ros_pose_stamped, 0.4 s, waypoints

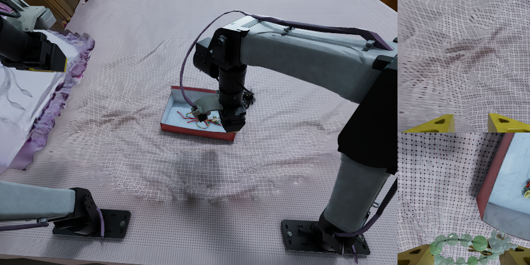R 264 -62 146, 2 -6 -100, 98 21 1, 44. L 278 361 310, 49 2 -87, 1 -100 -2, 22. Camera -69 -5 548, 59 6 -81, 6 -100 -3
right_pose: {position: {x: 0.2642, y: -0.0619, z: 0.1461}, orientation: {x: 0.627, y: 0.778, z: -0.014, w: 0.028}}
right_gripper: {position: 0.0437}
left_pose: {position: {x: 0.2784, y: 0.3606, z: 0.3101}, orientation: {x: -0.968, y: -0.002, z: -0.251, w: 0.009}}
left_gripper: {position: 0.0223}

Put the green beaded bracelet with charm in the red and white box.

right_pose: {position: {x: 0.3155, y: -0.0143, z: 0.1515}, orientation: {x: 0.803, y: 0.592, z: 0.025, w: -0.060}}
right_gripper: {position: 0.0000}
left_pose: {position: {x: 0.2782, y: 0.3603, z: 0.3099}, orientation: {x: -0.968, y: -0.002, z: -0.250, w: 0.008}}
left_gripper: {position: 0.0228}
